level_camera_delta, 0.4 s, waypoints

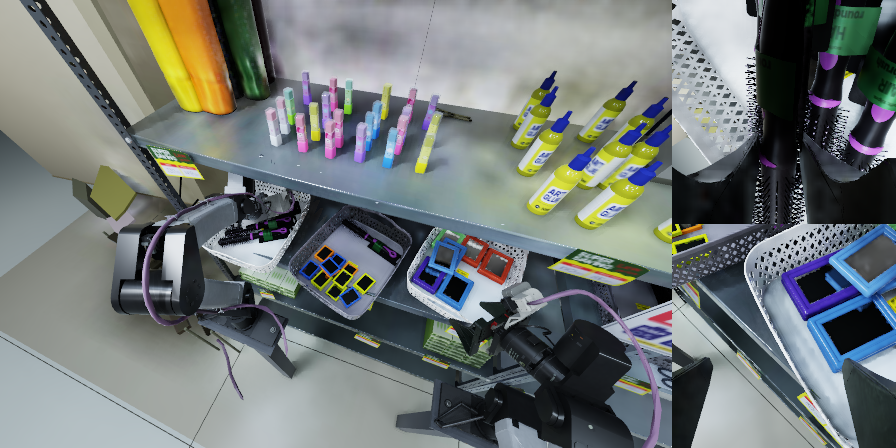R 295 558 189, -39 34 86, 91 0 41, 87. L -274 622 526, 1 79 61, 30 58 -76, 25. Camera 700, 0 79 62, 100 0 0

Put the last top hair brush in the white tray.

R500500500500500500501 L493529488492499501475
